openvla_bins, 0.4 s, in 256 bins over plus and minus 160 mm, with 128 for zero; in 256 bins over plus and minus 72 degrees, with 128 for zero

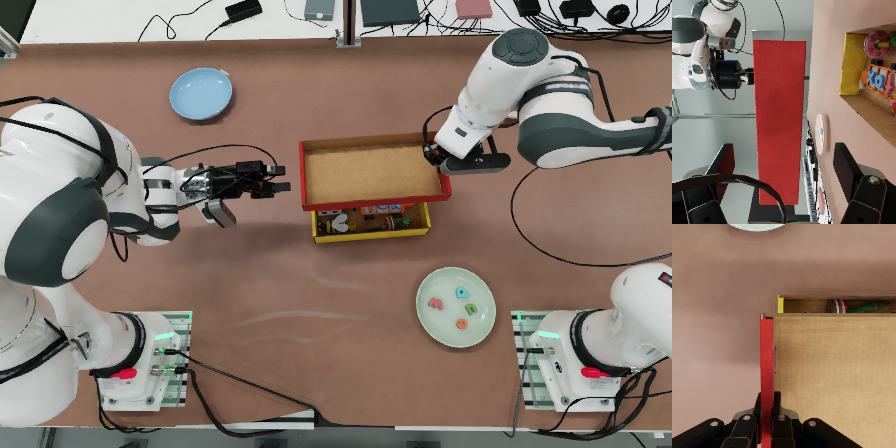R 249 -135 815, -1 33 94, -100 6 -4, 10. L -116 -106 818, 100 -8 0, 2 33 94, 78. Camera 938, -2 -33 -94

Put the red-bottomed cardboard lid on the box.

128 128 128 128 128 128 0 137 125 125 128 128 128 225
